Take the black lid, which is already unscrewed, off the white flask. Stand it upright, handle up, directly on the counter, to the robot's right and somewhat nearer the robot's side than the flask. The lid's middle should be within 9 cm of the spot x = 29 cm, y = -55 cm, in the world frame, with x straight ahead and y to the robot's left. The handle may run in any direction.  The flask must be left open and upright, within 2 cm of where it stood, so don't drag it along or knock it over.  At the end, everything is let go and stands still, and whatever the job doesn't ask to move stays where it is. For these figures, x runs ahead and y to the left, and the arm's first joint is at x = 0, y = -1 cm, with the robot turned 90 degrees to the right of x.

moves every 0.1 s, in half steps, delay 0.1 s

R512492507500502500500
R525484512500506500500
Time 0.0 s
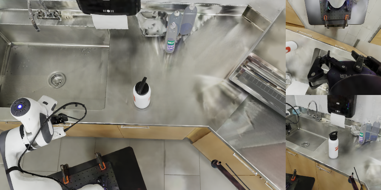C572 R400799306502600500406502467088e443716196

R559464529500514500500
R591446542500520500500
R622434556500526500500
R639428563498528499500
R648434568497530498500
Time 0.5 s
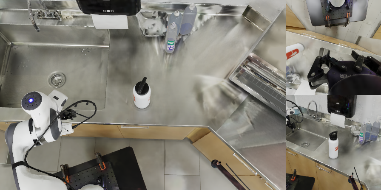C572 R415791314500600501402500480088e443716197

R650438571497530498500
R653448575495530497500
R654454578495530497500
R655460579495530497500
R655464579495530497500
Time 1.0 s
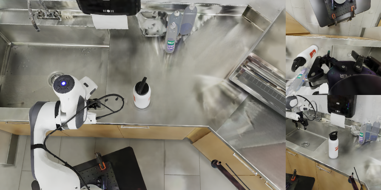C572 R443782327499600503400499502088e441714205

R657468580493528496500
R659472581492528498500
R661480582492528498500
R660486584494530499500
R651494583495530502500
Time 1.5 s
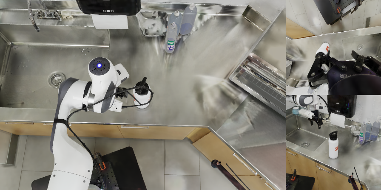C572 R473778340501600502402500522088e441712222

R644500582495528502500
R625506576495524502500
R608508568495520502500
R578508553495514502500
R555506541496510502500
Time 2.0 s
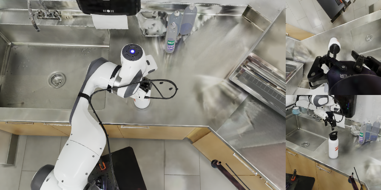C572 R497780352501600501408500538088e442714241

R530500524
R514494512
R504490505
R501488503
R500490500
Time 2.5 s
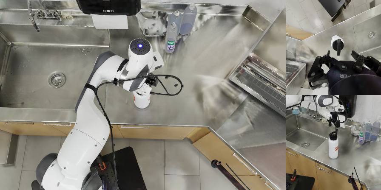C572 R500781355501600500409501541088e443716248

R502494501
hold
hold
hold
hold
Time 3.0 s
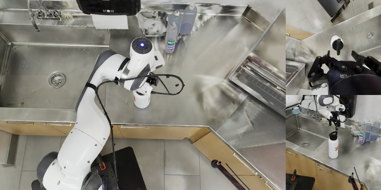C572 R500780355500600500409500540088e443716249

R500508496500500500491
R499516493500500500491
R500536491500500500484
R500556491500500500492
R499562493501500498485
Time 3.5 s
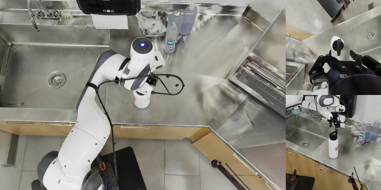C572 R500783354499600498409500541070e443717250

R501562498504500498492
R500548500505498498484
R498534499505498498491
R498520499505498498480
R497512501505500498487
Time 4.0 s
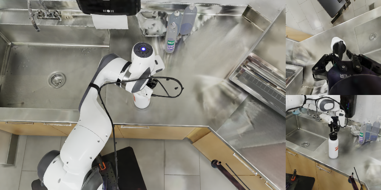C572 R501791354499600497408500540051e443717250

R499508502506500497489
R499508502506500497500
R497508501505500498500
R497508501
R497506498
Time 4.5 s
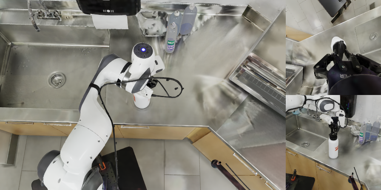C572 R501792354500600498408500540040e443717250

R495500497
R494496494
R493494496
R495496497
R496498500501500498461
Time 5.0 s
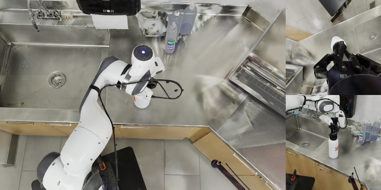C572 R501792354499600500408499540040e443716249

R499502502499500497461
R502502501499500497463
R503502499498500499472
R504500500498502499481
R503500499498502499483
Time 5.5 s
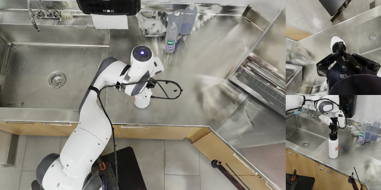C572 R500792354499600500408499540018e443716248

R504500500498502499483
R503500499498502499483
hold
hold
hold
hold
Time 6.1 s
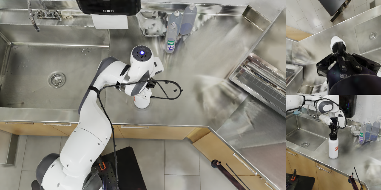C572 R500792354500600500409500540018e443716248

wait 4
R502488501
R502476501
R502460501
R502448501
R504440500
R507436499
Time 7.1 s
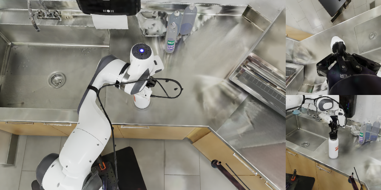C572 R500786354500600500408500540018e443716248

R546446487
R586460475
R626500464
R647536459
R642580465500494504490
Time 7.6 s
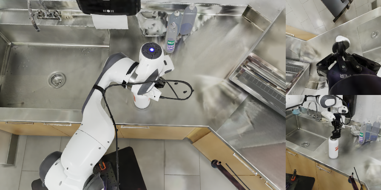C572 R519783346502600498409502542018e447718251

R633606477502494504490
R614632489505494503490
R598648493507494504490
R578662496507496504490
R566666496508496502490
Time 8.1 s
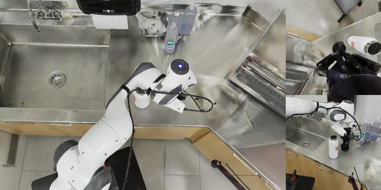C572 R538805340501600496409502542018e452723259

R549668498508496502490
R537666500508496502490
R522646506510496503490
R513626510510496503490
R506588510510498503490
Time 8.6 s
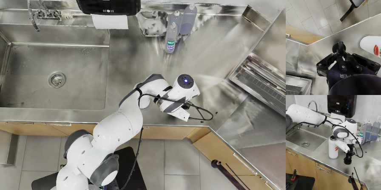C572 R545836338501600495409503541018e457730268

R503560511511498501490
R500536512511498501490
R500526512512498502490
R499522511511498504490
R500522509511498504490
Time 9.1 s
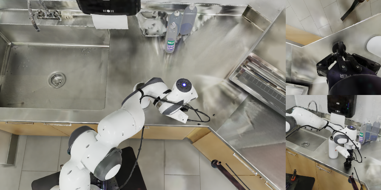C572 R546845339501600495409503541018e459733271

R501518507510498503490
R502512508511498501490
R502512508511498501490
R502512508511498501490
R501512507511500501490
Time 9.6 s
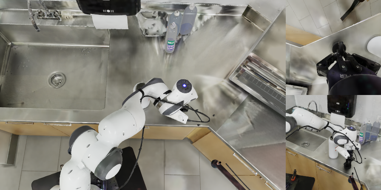C572 R546846339501600495408502540017e459734272

R501512507511500501490
R500510509509500500490
R500510509509500500490
R500510509507500499490
R500510509507500499536
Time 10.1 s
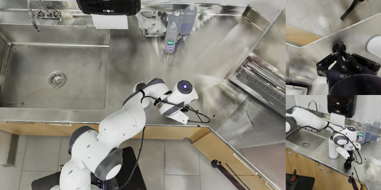C572 R546846338500600497409501540017e459734271

R500508509507500499536
R500502509507500499540
R499494506506500501540
R501472503505500503540
R499452502505500503540
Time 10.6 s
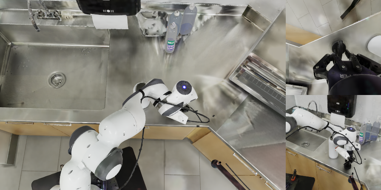C572 R546847339501600498409502540052e459733271

R498424503505500503536
R496398500502500504527
R493388496500500504519
R494386490498500503510
R494408487
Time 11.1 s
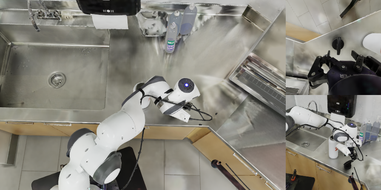C572 R547833341501600501408500540088e458730268

R493430484
R493456484
R494474485495502502500
R494482487495502502500
R494486487495502502500
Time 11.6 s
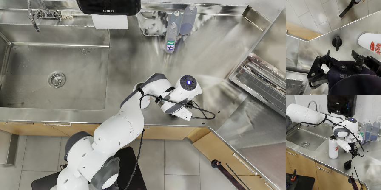C572 R547826341501600502408500539088e458728265

R494484487495502502500
R494484487495502502500
R494484490
R497486494
R498492496
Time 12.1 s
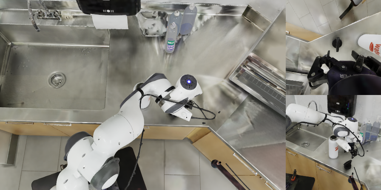C572 R546825340500600500408500540088e457728264

hold
hold
hold
hold
hold
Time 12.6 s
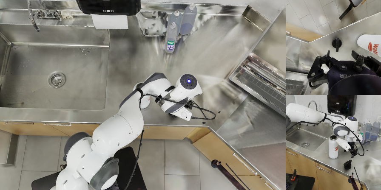C572 R546824340500600500408500540088e457727264

hold
hold
hold
hold
hold
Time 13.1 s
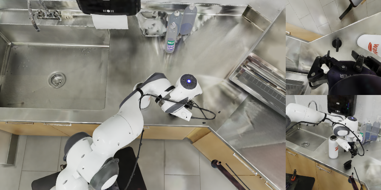C572 R546824340500600500408500540088e457727264

hold
hold
hold
hold
hold
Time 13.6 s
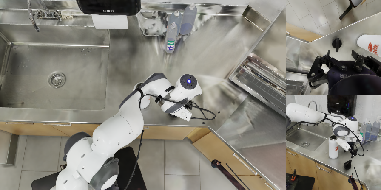C572 R546825339500600500408500540088e457727264

done
